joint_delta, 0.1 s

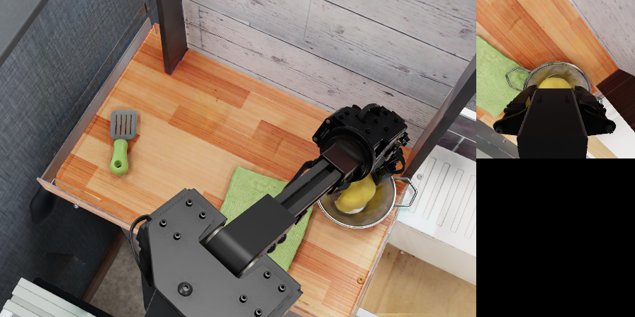R joints -16 25 10 2 55 -65, 343 -96 47, 1 0 -100, 74 -67 1, 50. Camera 64 -88 766, 32 16 -93, 46 -89 0

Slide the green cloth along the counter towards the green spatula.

R500483492502524503501
